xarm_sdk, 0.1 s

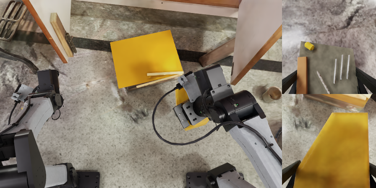R 222 -142 190, 31 23 -92, 54 -84 -3, 90. L 265 392 54, 17 61 -77, 96 -29 -2, 84. Camera -5 2 872, 36 1 -93, 1 -100 -1
right.set_servo_cartesian([221.8, -142.0, 189.9, -178.4, -22.7, 31.9])
right.set_gripper_position(775)
left.set_servo_cartesian([264.9, 392.5, 53.9, -178.7, -39.4, 72.6])
left.set_gripper_position(727)

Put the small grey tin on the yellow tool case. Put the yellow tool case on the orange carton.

right.set_servo_cartesian([285.3, -100.9, 206.1, -179.8, -24.7, 22.4])
right.set_gripper_position(732)
left.set_servo_cartesian([264.8, 392.5, 53.8, -178.7, -39.3, 72.6])
left.set_gripper_position(675)
